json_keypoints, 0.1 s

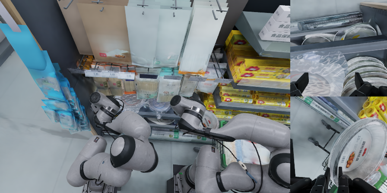R 298 -321 233, -1 -57 -82, 51 -71 49, 19. L 439 306 149, 37 -5 -93, 14 99 0, 89. Camera -135 24 1196, 55 2 -83, 8 -100 3
{"right": {"points": [299.2, -252.2, 331.3, 288.2, -306.9, 223.3, 308.3, -334.8, 242.6]}, "left": {"points": [393.9, 312.6, 260.5, 446.2, 360.5, 149.4, 431.3, 252.4, 149.4]}}

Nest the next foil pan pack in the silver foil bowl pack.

{"right": {"points": [295.6, -273.4, 338.7, 283.6, -332.9, 234.7, 292.9, -348.3, 244.4]}, "left": {"points": [394.0, 312.7, 260.6, 446.3, 360.6, 149.4, 431.3, 252.4, 149.4]}}
